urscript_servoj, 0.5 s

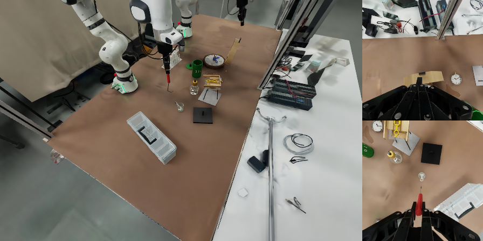R joints 15 -22 -20 -128 -7 108 -34, 447 -564 359, 0 0 -100, 57 -82 0, 16. L joints -24 19 -8 -87 14 123 -34, 657 181 366, 34 -2 -94, -5 -100 1, 0. Camera 852 -1125 857, -29 49 -82, 88 48 -2
servoj([0.2681, -0.3831, -0.3420, -2.2303, -0.1243, 1.8821, -0.5954]) # right
rq_move(208) # right
servoj([-0.4249, 0.3388, -0.1416, -1.5178, 0.2483, 2.1453, -0.5873]) # left
rq_move(255) # left

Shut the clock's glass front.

rq_move(255) # right
servoj([-0.4752, 0.5150, -0.0723, -1.4801, 0.3516, 2.2711, -0.8220]) # left
